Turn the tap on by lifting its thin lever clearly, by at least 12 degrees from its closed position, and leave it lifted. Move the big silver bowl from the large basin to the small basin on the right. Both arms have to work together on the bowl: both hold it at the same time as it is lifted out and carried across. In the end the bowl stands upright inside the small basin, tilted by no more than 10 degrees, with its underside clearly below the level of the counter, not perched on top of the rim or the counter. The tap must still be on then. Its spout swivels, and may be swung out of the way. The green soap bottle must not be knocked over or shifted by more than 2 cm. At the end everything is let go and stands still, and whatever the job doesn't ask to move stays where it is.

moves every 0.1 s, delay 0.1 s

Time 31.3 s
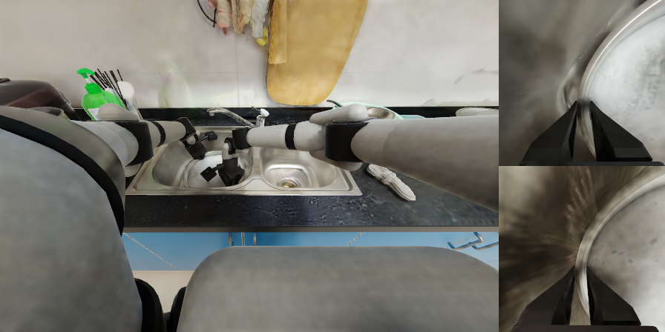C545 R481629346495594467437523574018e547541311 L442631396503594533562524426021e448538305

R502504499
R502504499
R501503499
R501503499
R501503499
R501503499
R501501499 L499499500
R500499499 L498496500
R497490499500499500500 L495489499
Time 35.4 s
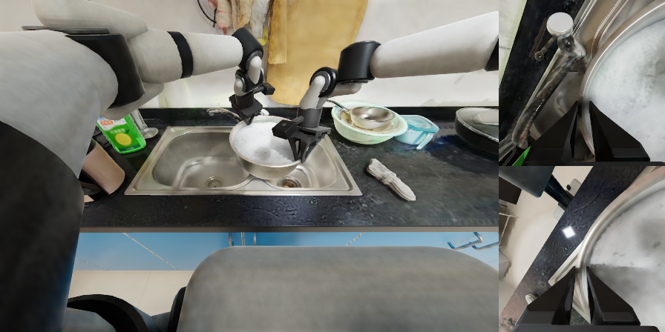C545 R538578334495594466438524574018e591498283 L501577386505594533561524424019e458511303

R534497510501504499500 L535501510500503500500
R534497509501504500500 L534502509500503500500
R535497509501504500500e505498490 L536501509500503500500
R534498509501504500500e504499492 L535503510
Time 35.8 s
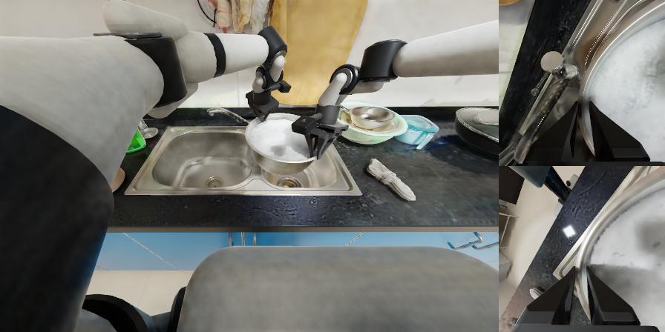C545 R550578337494594466440524576018e594498280 L514577390506594533558524422019e471513307

R531500509501504499500 L533503510501502501500
R524506509501503500500 L526511509
R521515507 L521519507500502500500
R513526506 L512531504
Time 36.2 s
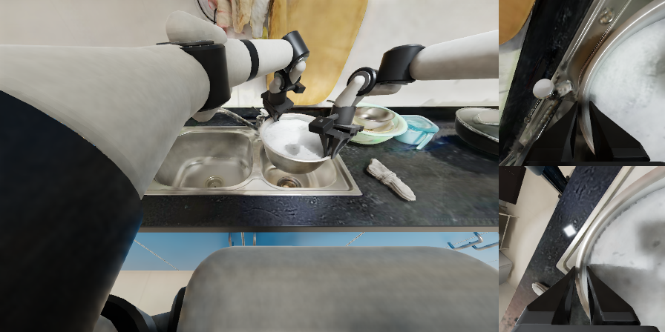C545 R562581340494594466443525578018e596500279 L527580394506594533556524421018e484516308

R507532504 L506537502
R503520504 L500525501
R501517504 L497521502
R500517506 L497520503
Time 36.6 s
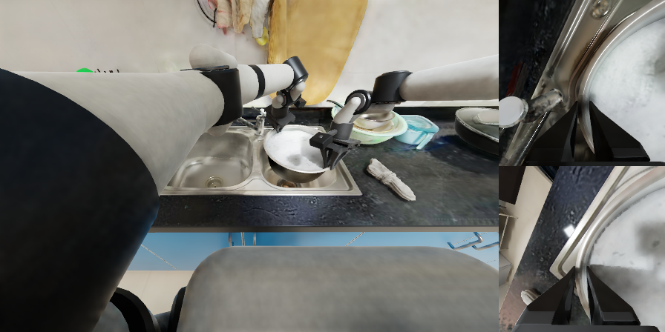C545 R564592340493593465443525579018e597505282 L529592393508595531555522420018e487523310

R501518505 L497522503
R501512503 L498517501
R500508504 L498512502
R500508505 L497510503
